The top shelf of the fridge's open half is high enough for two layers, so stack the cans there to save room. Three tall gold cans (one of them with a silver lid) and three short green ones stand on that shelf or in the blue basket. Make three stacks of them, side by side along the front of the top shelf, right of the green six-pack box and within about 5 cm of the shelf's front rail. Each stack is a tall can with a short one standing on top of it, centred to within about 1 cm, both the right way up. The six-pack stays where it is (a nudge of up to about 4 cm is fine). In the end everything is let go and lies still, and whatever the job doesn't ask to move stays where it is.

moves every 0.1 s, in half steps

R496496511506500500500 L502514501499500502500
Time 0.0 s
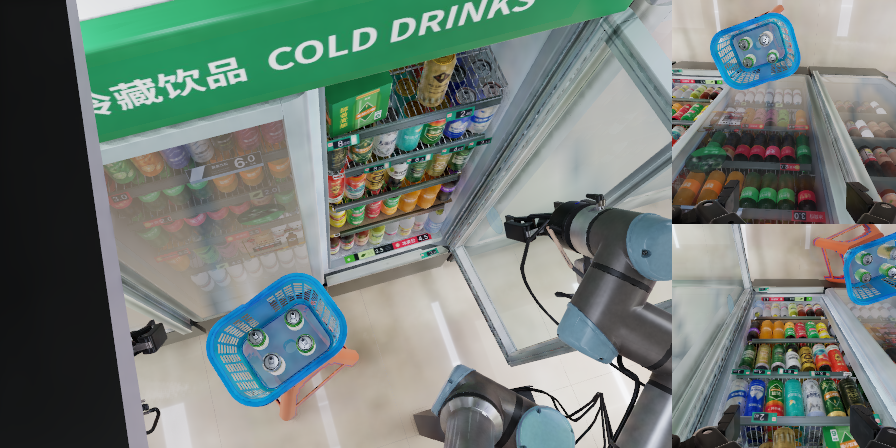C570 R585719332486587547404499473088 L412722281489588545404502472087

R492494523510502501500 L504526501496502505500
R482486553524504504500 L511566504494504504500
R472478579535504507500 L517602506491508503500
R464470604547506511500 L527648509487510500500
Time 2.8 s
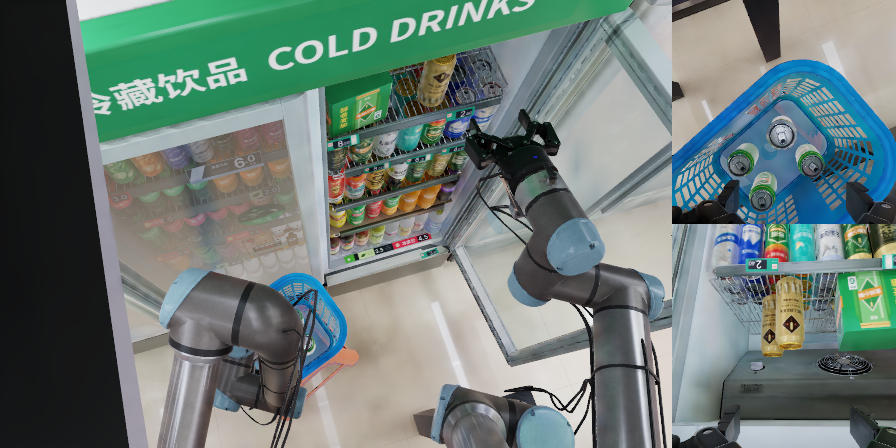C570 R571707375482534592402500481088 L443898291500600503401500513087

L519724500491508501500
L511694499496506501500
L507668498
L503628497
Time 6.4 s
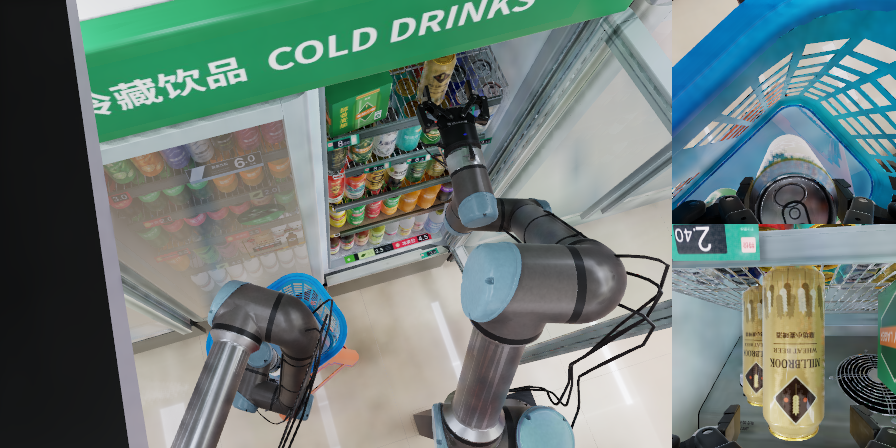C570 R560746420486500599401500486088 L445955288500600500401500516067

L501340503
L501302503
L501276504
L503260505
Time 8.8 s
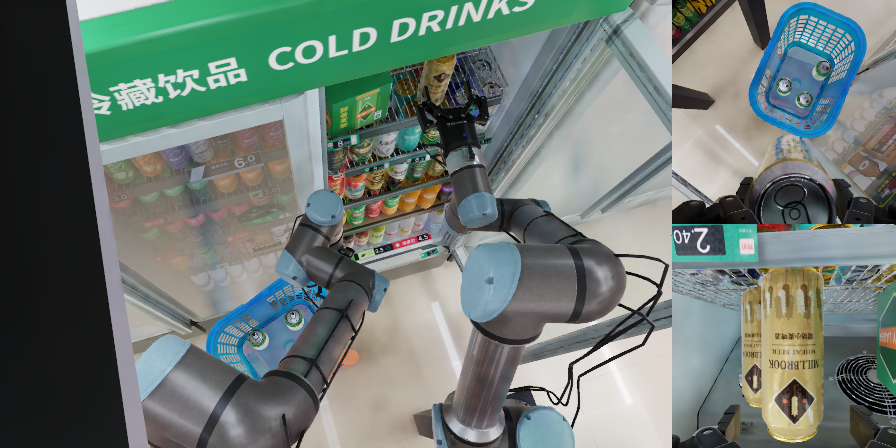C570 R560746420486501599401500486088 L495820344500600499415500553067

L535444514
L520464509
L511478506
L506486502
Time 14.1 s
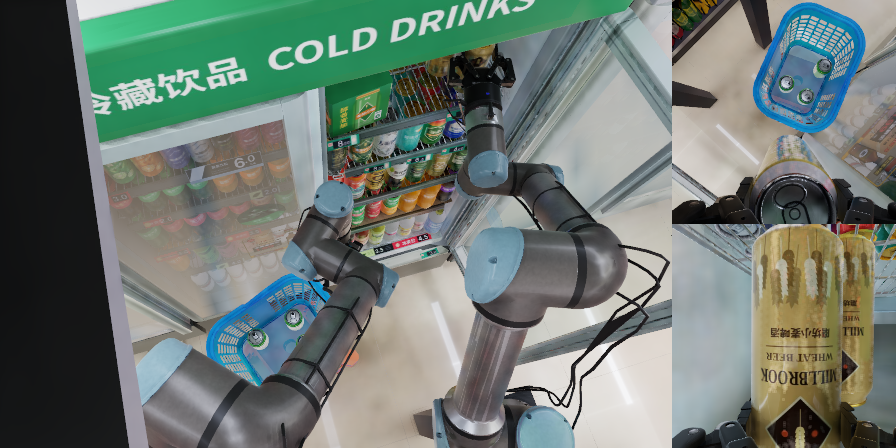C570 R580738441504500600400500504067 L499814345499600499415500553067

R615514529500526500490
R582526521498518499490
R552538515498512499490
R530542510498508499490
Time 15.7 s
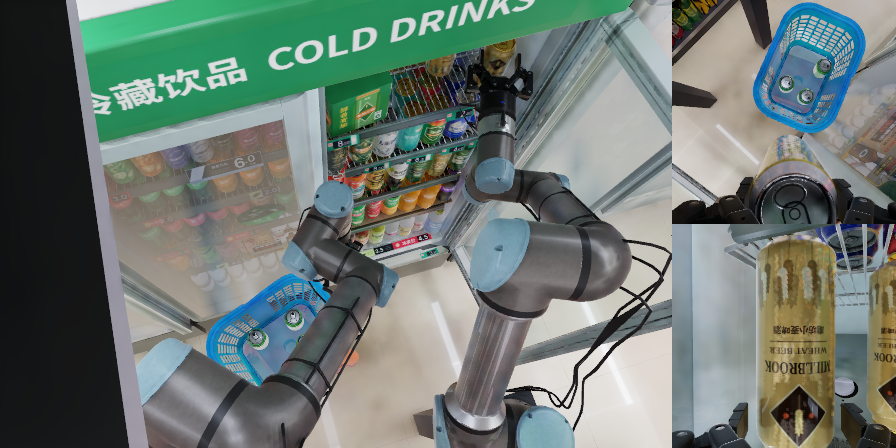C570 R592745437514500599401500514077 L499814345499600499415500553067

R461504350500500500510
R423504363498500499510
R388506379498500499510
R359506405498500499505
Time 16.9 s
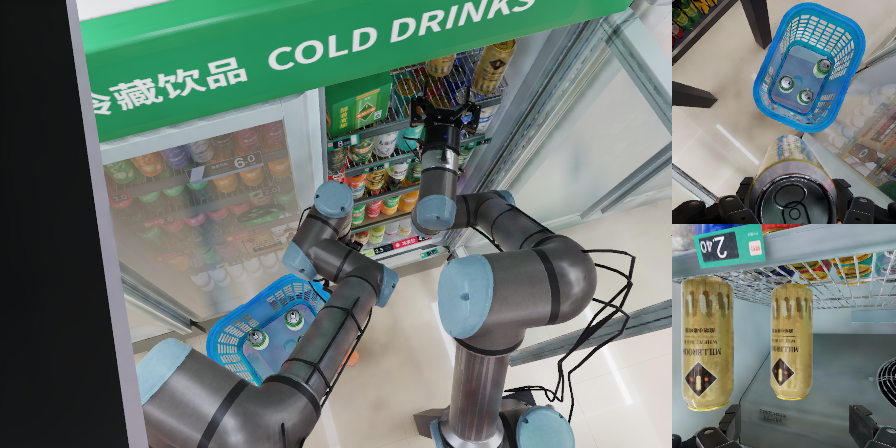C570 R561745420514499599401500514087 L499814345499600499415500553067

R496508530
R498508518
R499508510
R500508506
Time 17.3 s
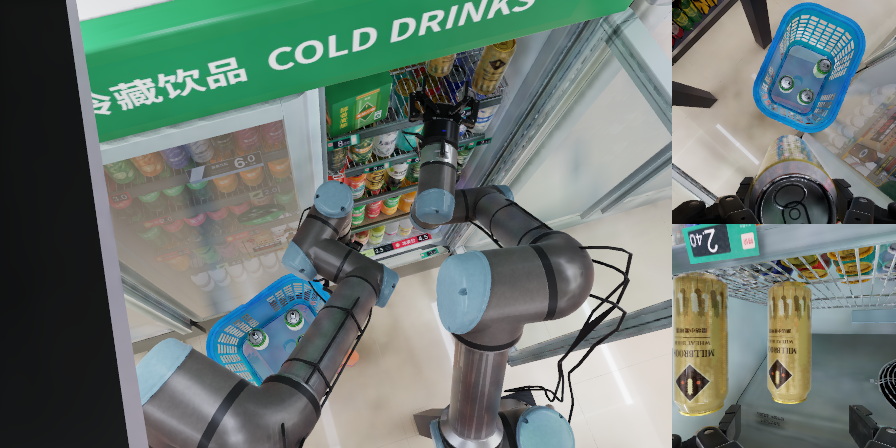C570 R560745422514500599401500514087 L499814345499600499415500553067

R499508504
R499506502
hold
hold
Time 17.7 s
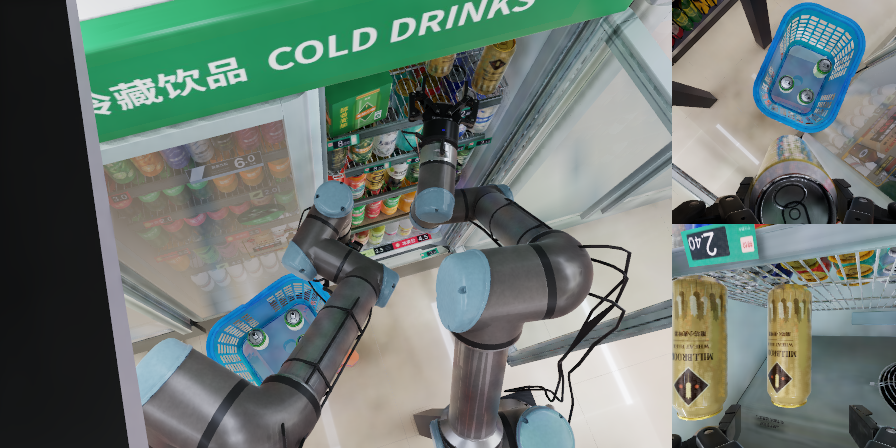C570 R560746423514500599401501514087 L499814345499600499415500553067

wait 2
R502500513
R504500527
R508500558
R512500584
R515500606
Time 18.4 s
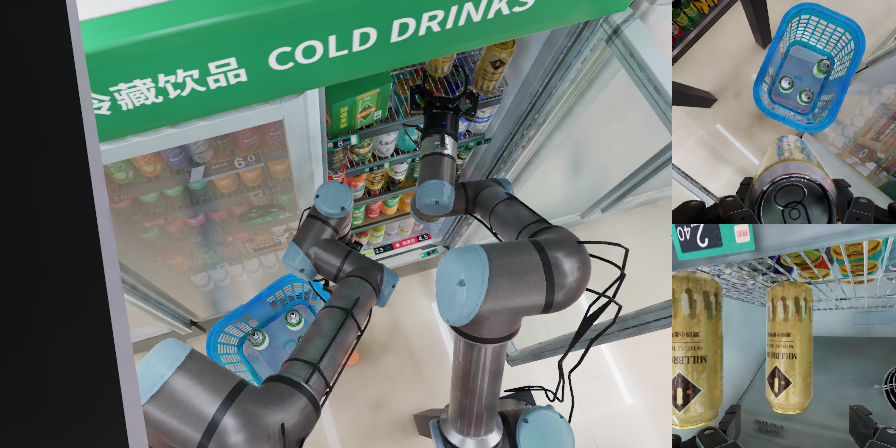C570 R561746429514500599401501514087 L499814345499600499415500553067

R517500619
R520500625
R519500626
R518500618
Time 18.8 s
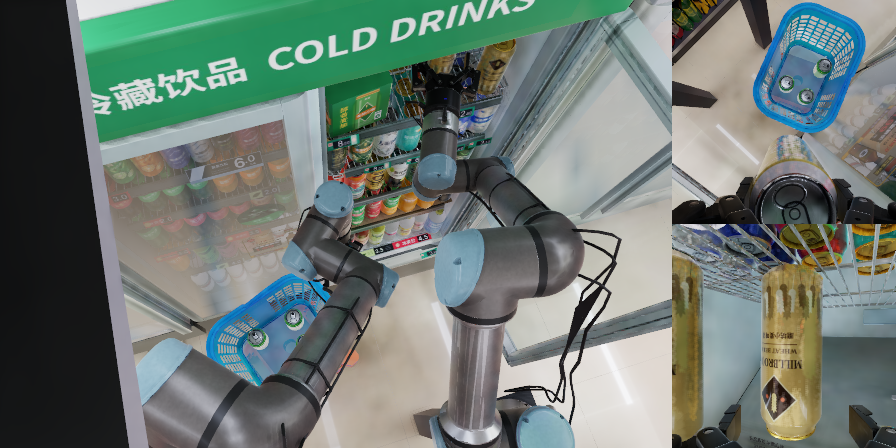C570 R563746443514500599401501514087 L499814345499600499415500553067

R517500609
R513500589
R510498571
R508500547499500502460
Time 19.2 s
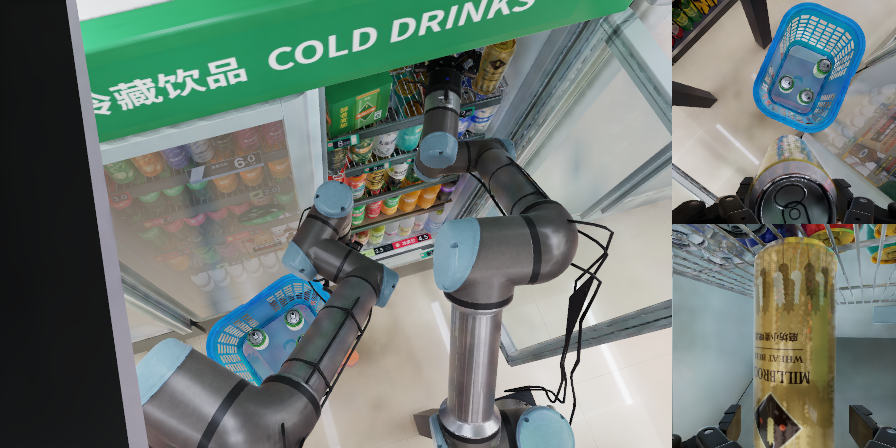C570 R565746455514500599401501514087 L499814345499600499415500553067

R505500529499500502460
R503500516499500502460
R502500507
R501500503500500500468
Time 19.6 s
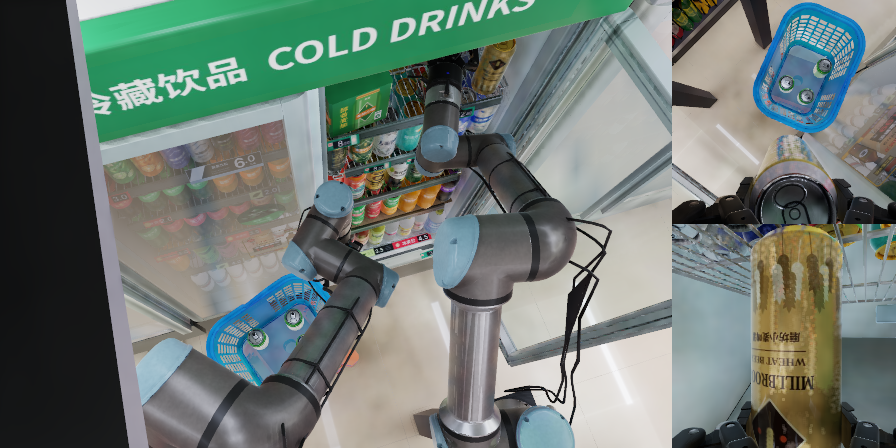C570 R565746457514501599401500514067 L499814345499600499415500553067

R501500503500500500479
R500484500502500501479
R500470500500500500479
R500458500
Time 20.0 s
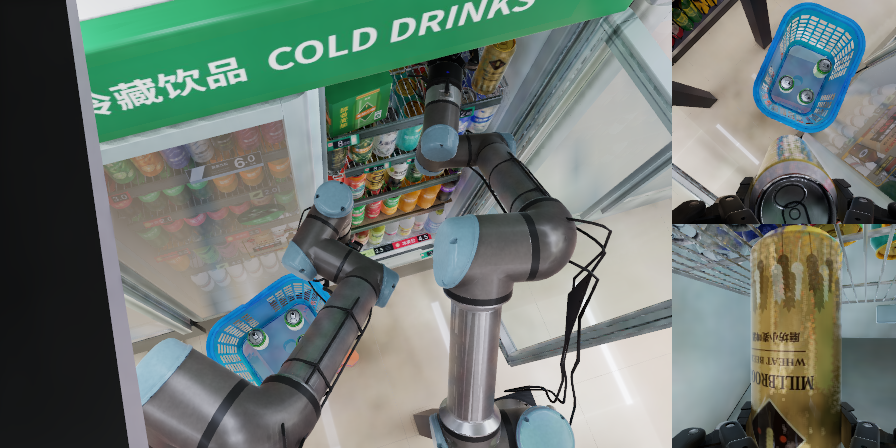C570 R565746458514501599401500514067 L499814345499600499415500553067

R501448498
R501452498
R501464496
R501474496
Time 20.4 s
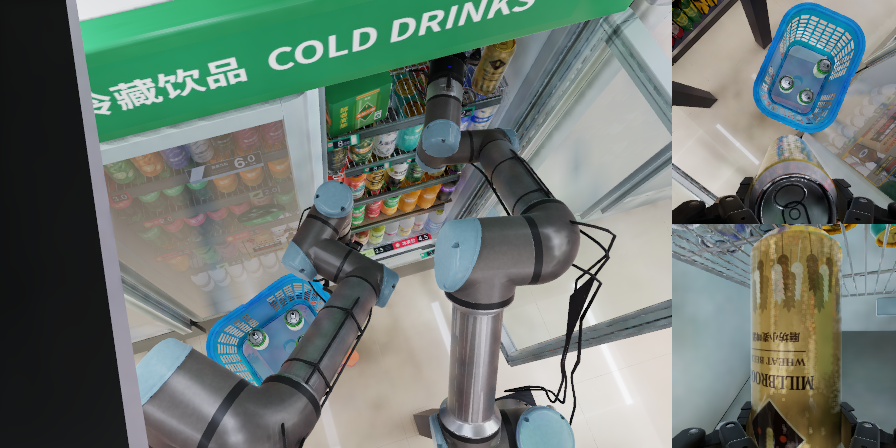C570 R565742458514501599401500514067 L499814345499600499415500553067

R501482496
R501484498
R499488497
R499490497
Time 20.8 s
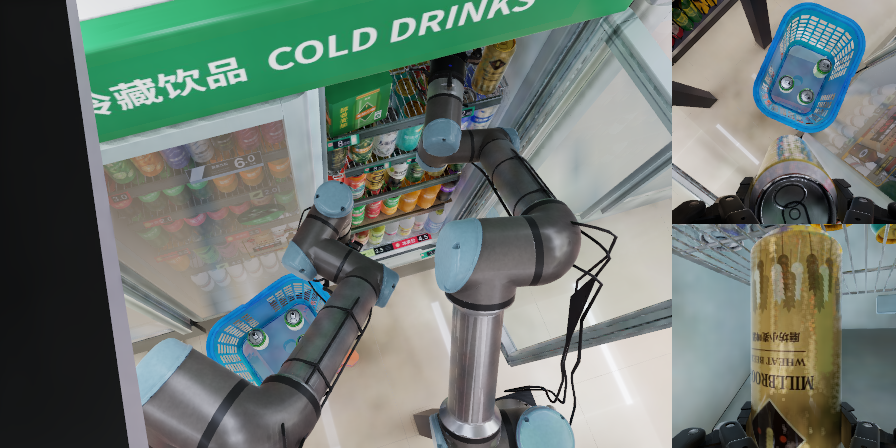C570 R565741458514501599401500514067 L499814345499600499415500553067

R499490497
R499492497
R499492497
R499492497
R499492497
R499494497
R499494497
R501496498
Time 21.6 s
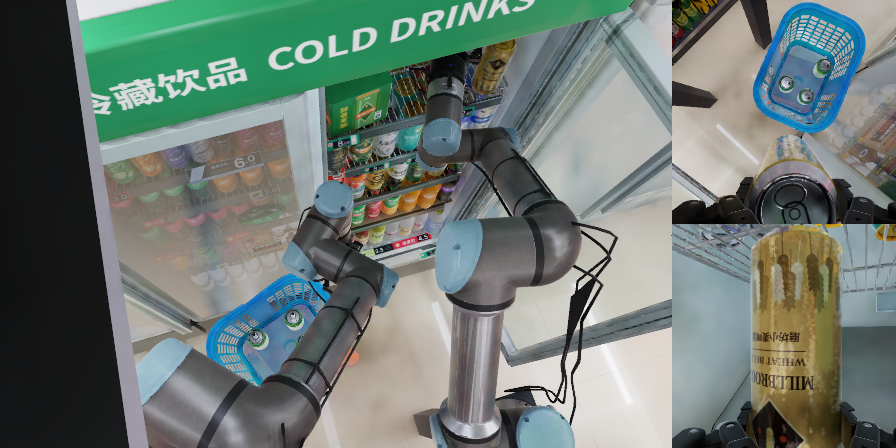C570 R565740458514501599401500514067 L499814345499600499415500553067

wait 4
R492500491502494501490
R485500482502490501490
R464500456502474501490
R447500432500462500490
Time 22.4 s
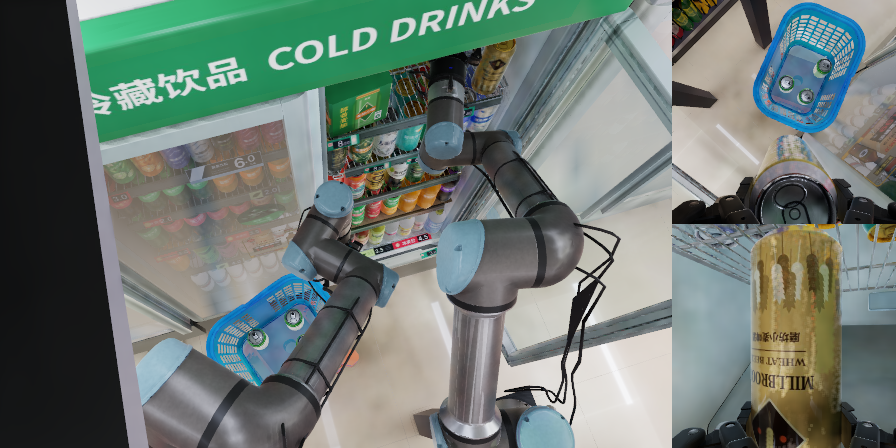C570 R563739455509500600400500509067 L499814345499600499415500553067

R427500408500448500490
R414500390500440500490
R409500381500436500490
R409500379500436500490
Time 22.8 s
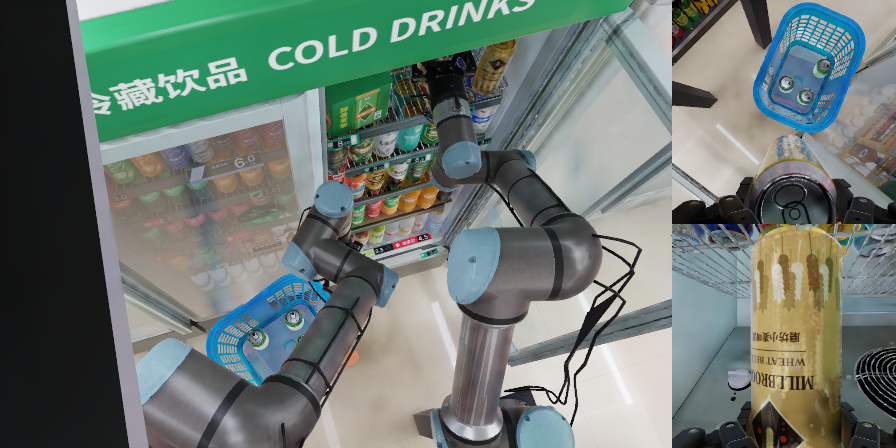C570 R554739443486500599401500486067 L499814345499600499415500553067

R421506394500444500490
R433512410500452500490
R453524438500468500490
R471534461500478500490
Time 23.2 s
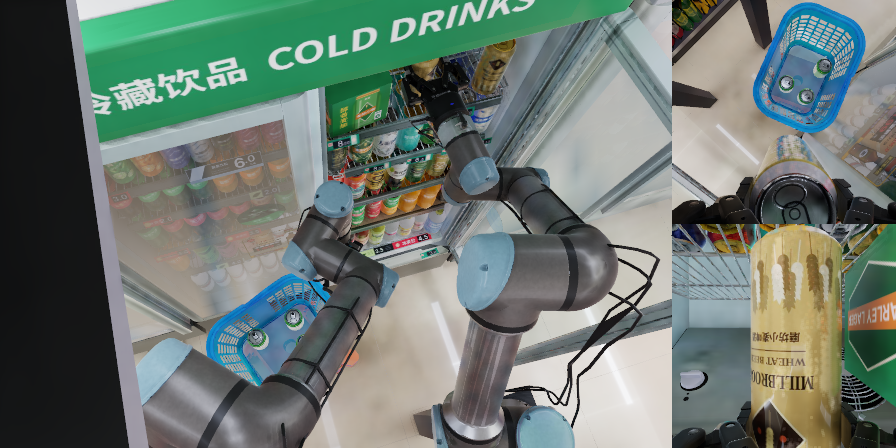C570 R545740432466500594406500466067 L499814345499600499415500553067

R484538478500488500490
R493538489
R497534497
R498524499
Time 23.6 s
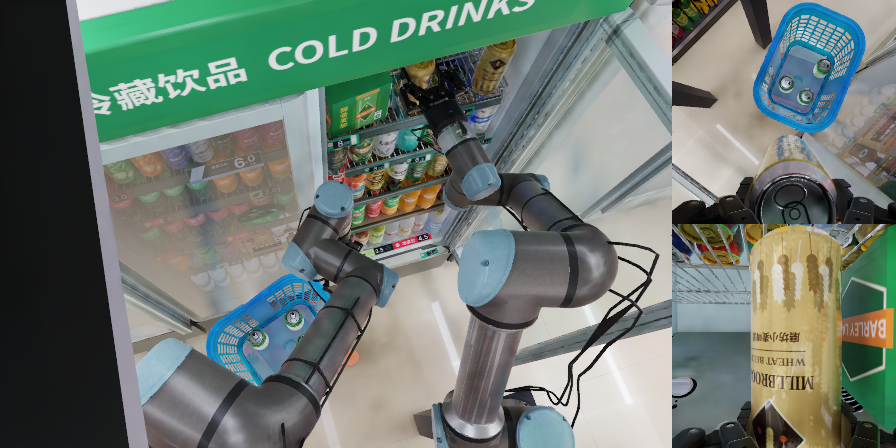C570 R544744430462500593407500462067 L499814345499600499415500553067

R500518500500500500514
R500512500500500500510
R500510500500500500510
R499508502498500499509
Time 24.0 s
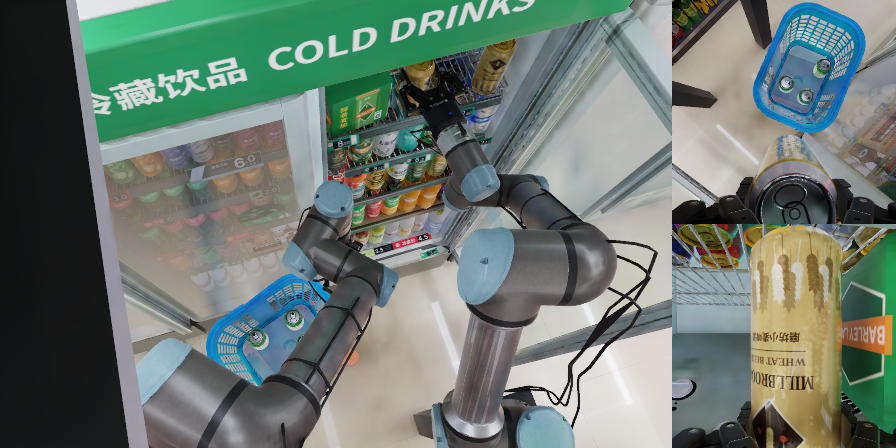C570 R544745430462499593407500462067 L499814345499600499415500553067

R506508489498500499509
R512508477
R526508441
R539504408
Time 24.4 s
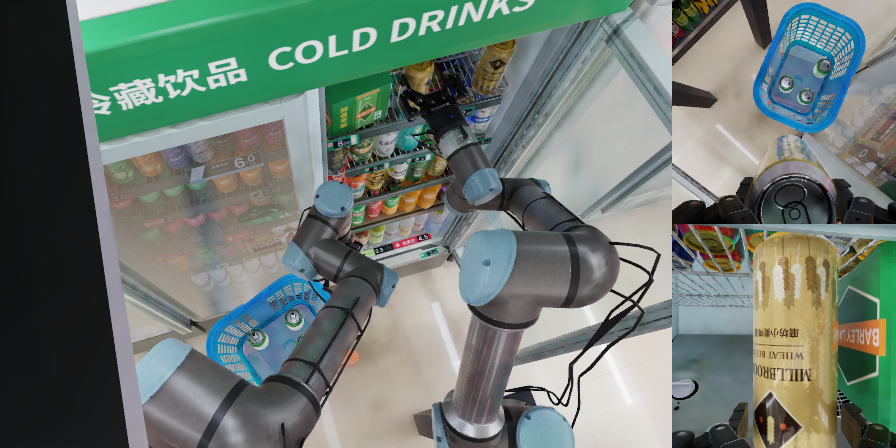C570 R545745428462500593407500462076 L499814345499600499415500553067

R543512375500498500512
R545522353500496500512
R520556342500488500512
R496588339500478500512
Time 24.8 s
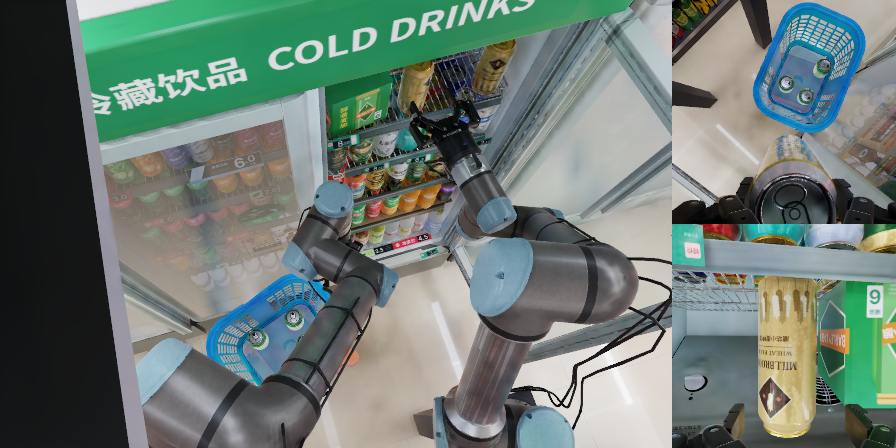C570 R550748411460499592408500460085 L499814345499600499415500553067

R470622336498470499506
R449644336498464499500
R439664334498460499500
R433670333497458501500
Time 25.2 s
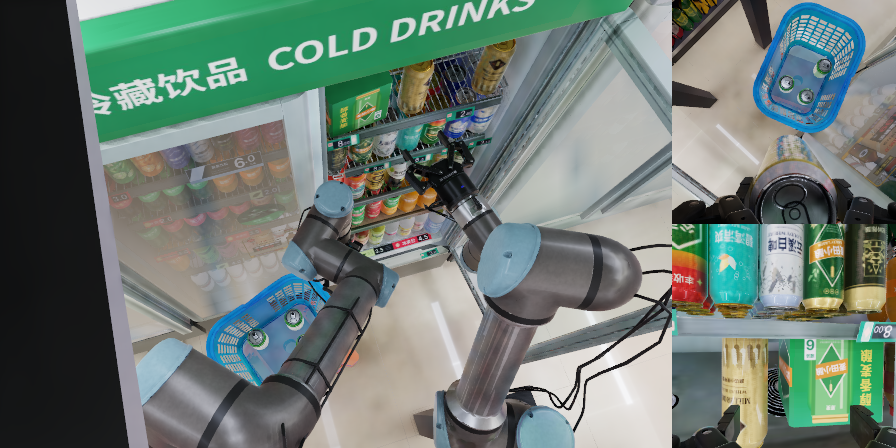C570 R545763391448499585415501448088 L499814345499600499415500553067

R429674331497458501500
R427674331497458501500
R427676331497456501500
R427676331498456499500
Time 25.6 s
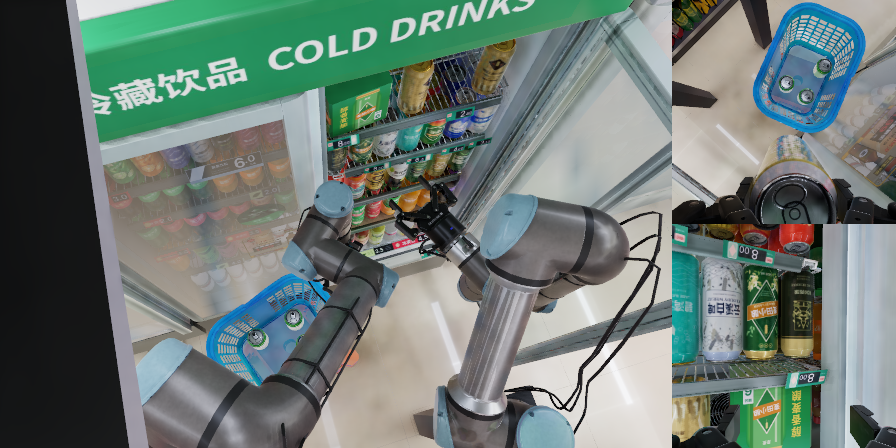C570 R536784371433499575425500433088 L499814345499600499415500553067

R423674331498456499500
R416674333498458499500
R404662350498462499500
R390652367499468502500
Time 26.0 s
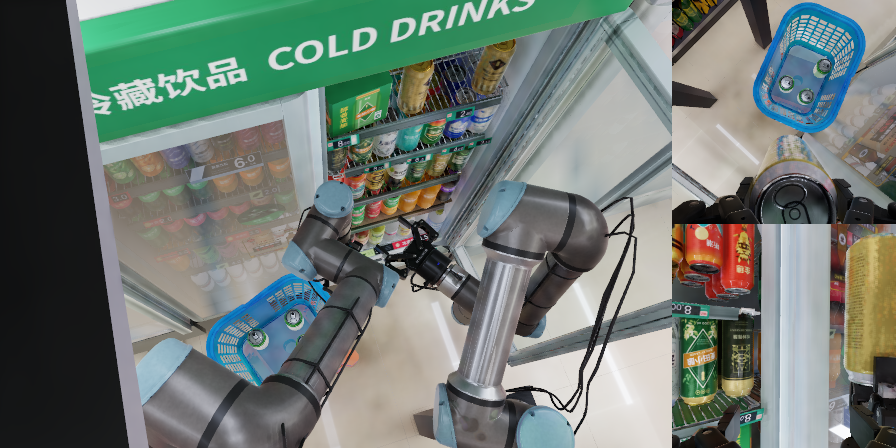C570 R528802354423500563437500423088 L499814345499600499415500553067

R389626396499474502500
R390606417499480502500
R411580443498486499500
R429558460498492499500
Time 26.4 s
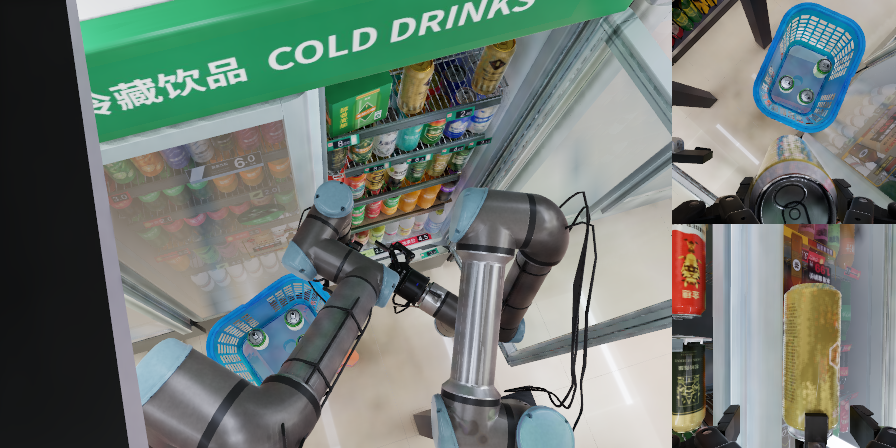C570 R514817341416499554446500416088 L499814345499600499415500553067

R453538476
R471524484
R484514491
R493510496
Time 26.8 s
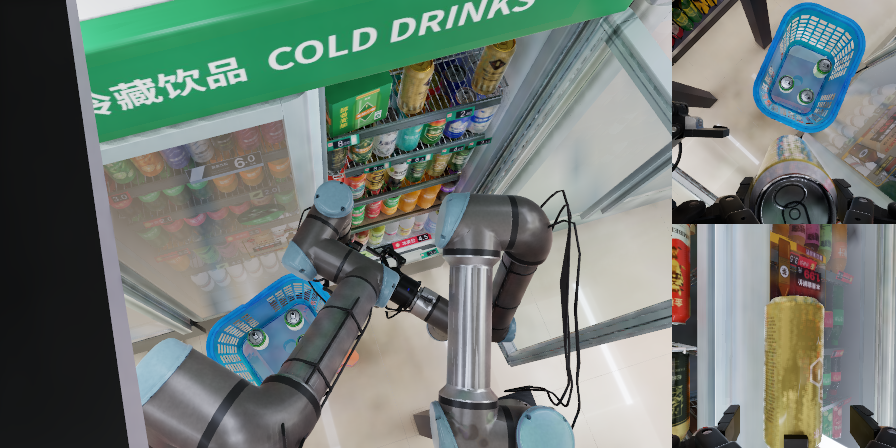C570 R509820339415500553447501415088 L499814345499600499415500553067

R497508497
R498506499
R498506499
R498506499
R498506499
R499504497
R499504497
hold
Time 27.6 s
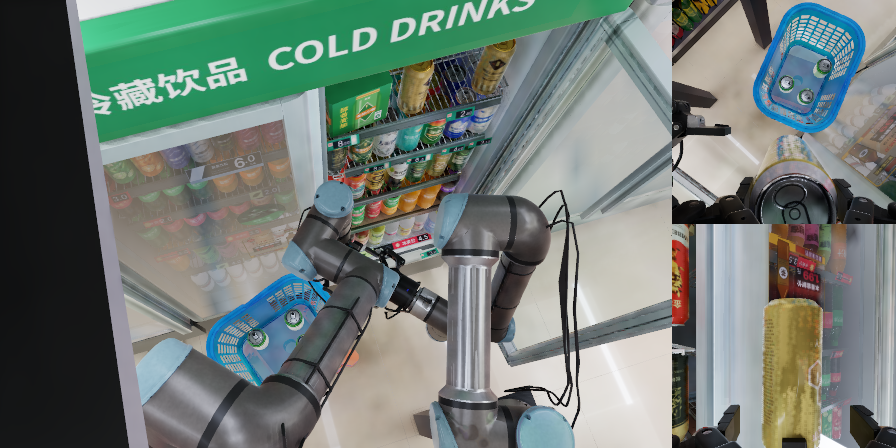C570 R509821339415500553447500415088 L499814345499600499415500553067

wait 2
R490502505
R479502512
R455502527
R434500541
R425498549
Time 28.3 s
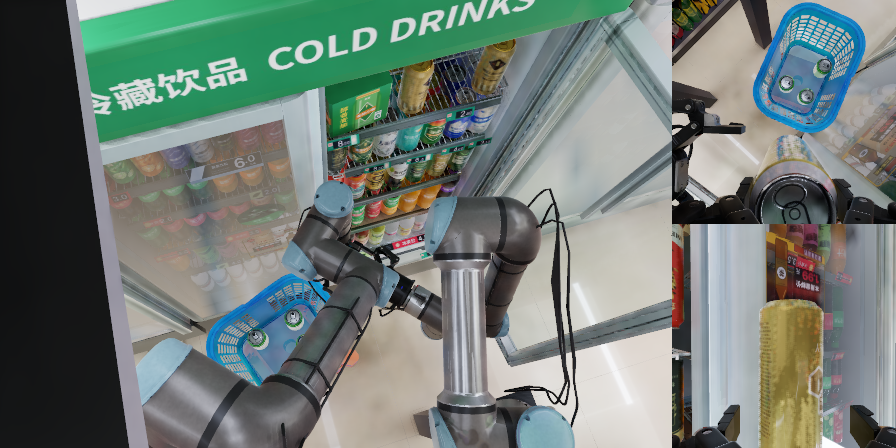C570 R505822341415500553447500415088 L499814345499600499415500553067

R420498550
R433496543
R444496534
R465496524502498501486
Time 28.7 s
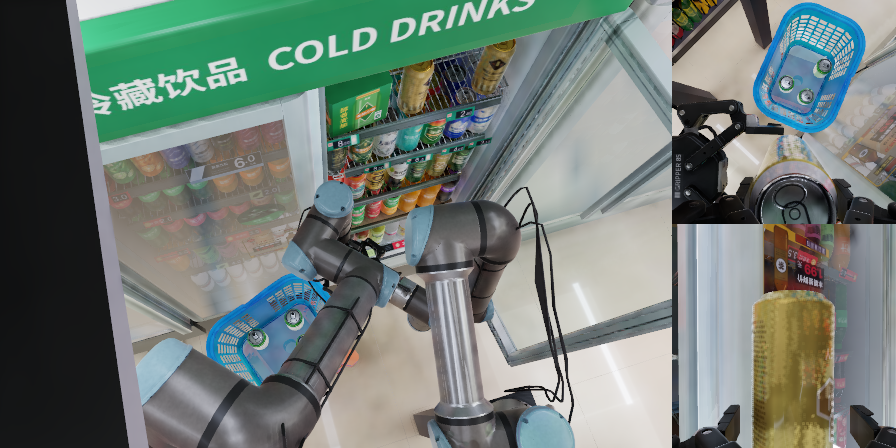C570 R496822346415500553447500415088 L499814345499600499415500553067

R480496515502498501486
R491496508502500501460
R496496505500500500460
R497496503500500500464
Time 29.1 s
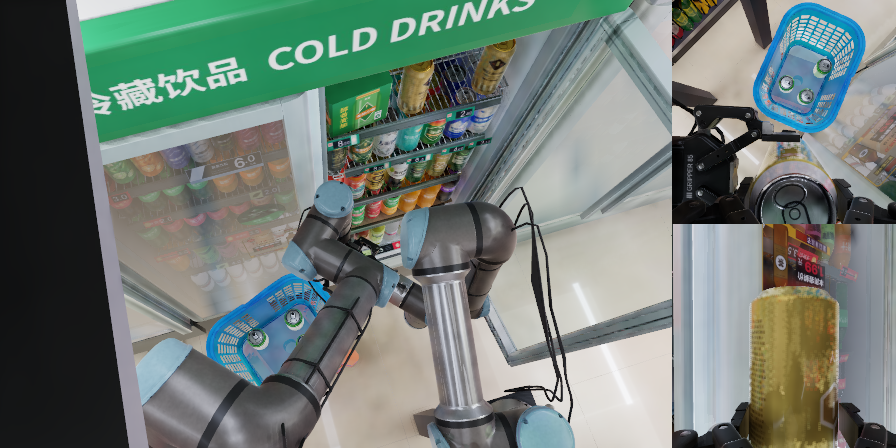C570 R495822348415500553447500415070 L498814345499600499415500553067

R499496502500500500471
R498496499502500501479 L502498501501500498514
R498496499502500501479 L502498501501500498514
R498496499502500501479 L502498501501500498514
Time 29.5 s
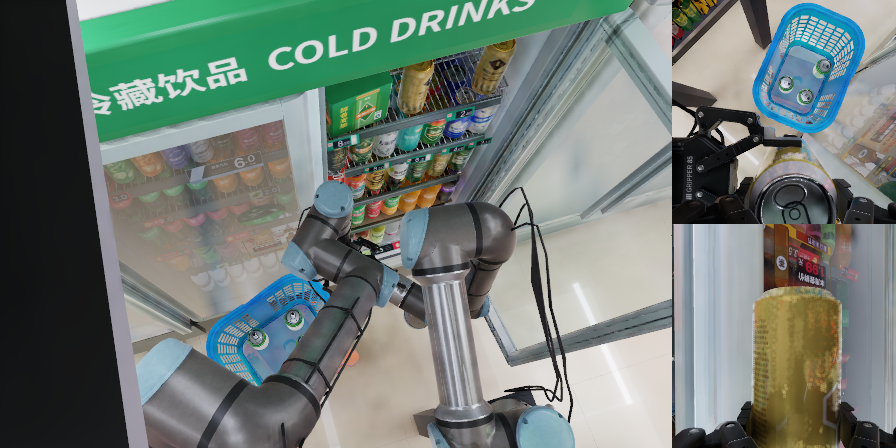C570 R495822348415500553447500415067 L498814345499600499415500553067

R498496499 L502498501501500498514
R505496510 L493498489500500500511
R514496521 L484496478
R533496553500506500490 L464494448
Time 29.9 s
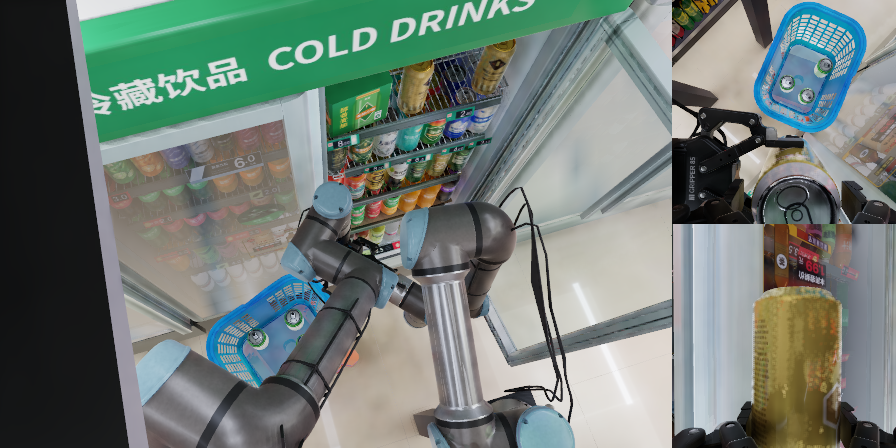C570 R495822348415500553447500415067 L498814344500600500415500553081

R553494581500510500490 L448494422
R579470604500516500490 L438514412500498500505
R602448620500522500490 L433534410500496500505
R620412620500528500490 L432582431500492500505
